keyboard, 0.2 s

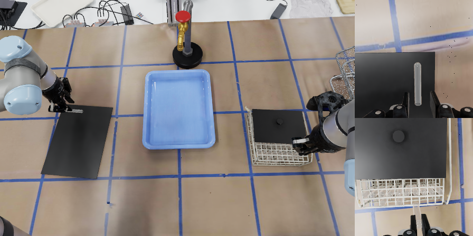R 341 645 180, 0 100 1, 100 0 -4, 10. L -429 747 393, 0 100 0, 9 0 100, 31. Camera 806, -3 91 41, 100 3 0

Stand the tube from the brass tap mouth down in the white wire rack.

R> x10 L> x1
